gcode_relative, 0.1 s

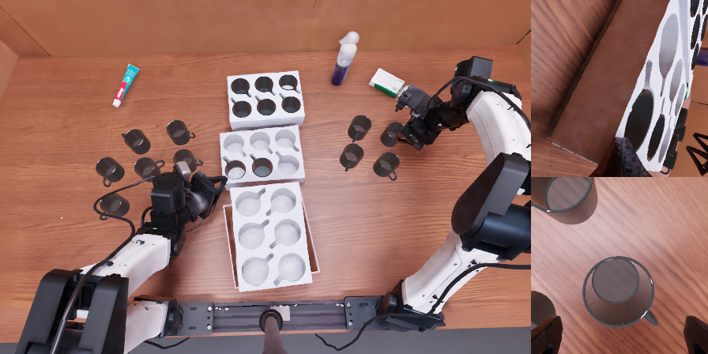R 438 -345 89, 28 20 -94, 75 -66 8, 72. L 314 131 67, 65 -54 -53, 40 -35 85, 0. Camera 64 30 795, 33 -1 -94, -2 -100 0

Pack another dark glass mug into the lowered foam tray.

T1 G91 G1 X0.0 Y0.0 Z0.0 A0.0 B0.0 C0.0 S73.7
